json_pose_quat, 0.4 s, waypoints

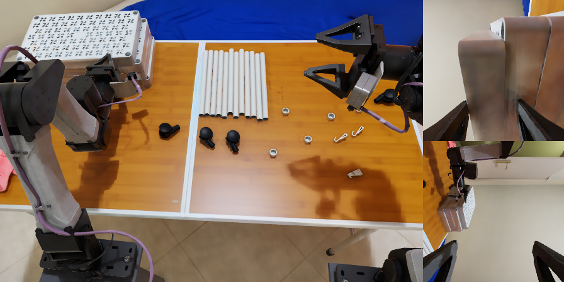R 323 -121 322, 7 100 0, 0 0 100, 77. L 471 365 117, 99 9 -8, -8 0 -100, 47. Camera -73 2 704, 49 9 -87, 10 -99 -5
{"right": {"position": [0.323, -0.121, 0.322], "rotation": [0.025, 0.022, 0.707, 0.706], "gripper": 0.077}, "left": {"position": [0.471, 0.365, 0.117], "rotation": [0.502, -0.541, 0.497, -0.457], "gripper": 0.047}}

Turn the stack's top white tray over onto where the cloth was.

{"right": {"gripper": 0.076}, "left": {"position": [0.469, 0.363, 0.118], "rotation": [0.507, -0.536, 0.492, -0.462], "gripper": 0.000}}
